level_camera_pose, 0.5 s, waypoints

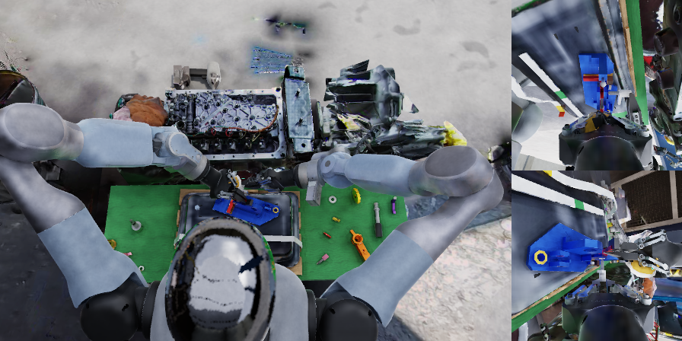R -20 1100 412, -88 48 4, -46 -87 16, 13. L -16 1076 352, 66 71 -24, 34 1 94, 6. Camera 1726, 1 92 38, 100 -1 0
R495775353412548504454413516013 L496769338566571476534501594006

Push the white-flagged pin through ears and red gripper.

R495775353412548504454413516000 L495768338568569475534501594000
